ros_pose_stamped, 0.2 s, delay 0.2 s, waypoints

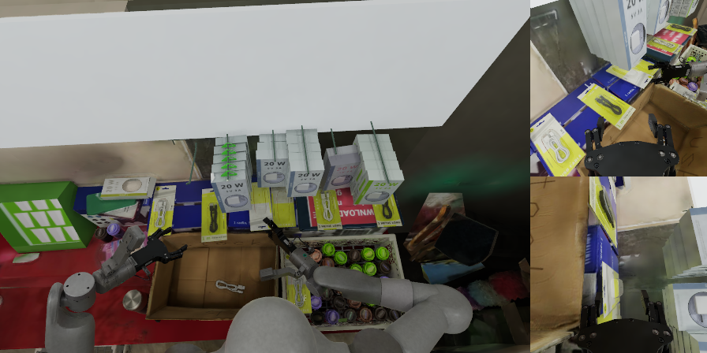R 417 5 249, 77 62 -14, 18 1 98, 60. L 334 281 409, 60 -65 -47, -73 -68 0, 69. Camera 71 11 1237, 49 -1 -87, -5 -100 -2
right_pose: {position: {x: 0.4169, y: 0.0047, z: 0.2490}, orientation: {x: 0.362, y: 0.663, z: 0.605, w: 0.250}}
right_gripper: {position: 0.0600}
left_pose: {position: {x: 0.3345, y: 0.2805, z: 0.4092}, orientation: {x: 0.786, y: -0.343, z: 0.471, w: 0.206}}
left_gripper: {position: 0.0692}

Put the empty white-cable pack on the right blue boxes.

right_pose: {position: {x: 0.4086, y: 0.0032, z: 0.2489}, orientation: {x: 0.363, y: 0.700, z: 0.588, w: 0.177}}
right_gripper: {position: 0.0597}
left_pose: {position: {x: 0.3346, y: 0.2807, z: 0.4094}, orientation: {x: 0.785, y: -0.345, z: 0.471, w: 0.208}}
left_gripper: {position: 0.0700}
